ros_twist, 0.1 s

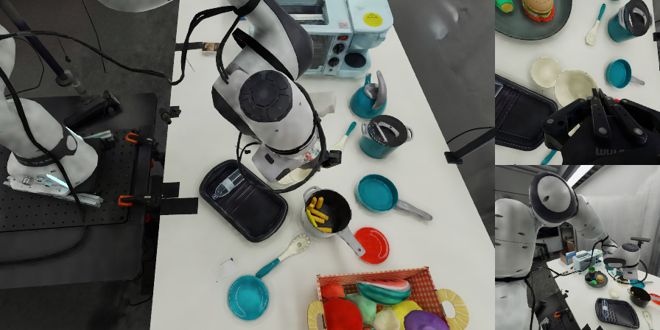R 646 -109 179, 43 13 -89, 88 -27 38, 5. Camera 459 -379 747, 4 45 -89, 100 -8 0

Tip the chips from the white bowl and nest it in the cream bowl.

twist: {linear: {x: -0.030, y: 0.106, z: -0.099}, angular: {x: -0.24, y: 1.23, z: 0.44}}
gripper: {position: 0.000}
